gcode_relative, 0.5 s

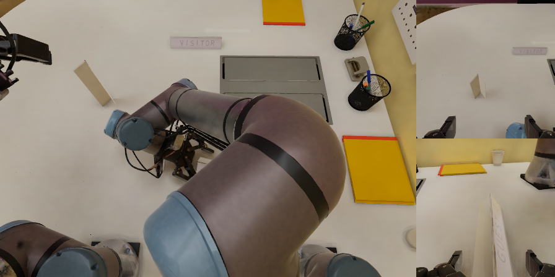R 298 16 29, -19 -81 -56, -97 23 0, 83. L 372 345 425, 49 2 -87, 0 -100 -2, 88. Camera 76 2 765, 39 2 -92, 2 -100 -1

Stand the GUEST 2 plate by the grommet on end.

T1 G91 G1 X-2.1 Y-7.4 Z-3.6 A0.0 B0.0 C0.0 S82.2
T2 G91 G1 X0.0 Y0.0 Z0.0 A0.0 B0.0 C0.0 S87.5
